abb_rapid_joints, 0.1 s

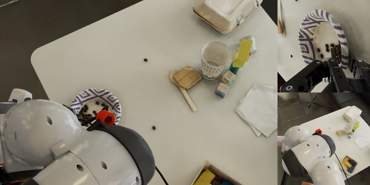R joints 32 44 20 -104 -64 107 58, 476 321 31, 40 -63 -67, -37 56 -74, 24. Camera 121 81 1131, 39 6 -92, 16 -99 0
MoveAbsJ [32.4,44.0,20.3,-103.8,-63.8,106.9,58.4], vmax, fine, tool0;
g_MoveTo 24.2;

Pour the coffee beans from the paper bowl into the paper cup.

MoveAbsJ [31.3,43.1,20.7,-105.8,-64.2,109.5,59.1], vmax, fine, tool0;
g_MoveTo 24.8;
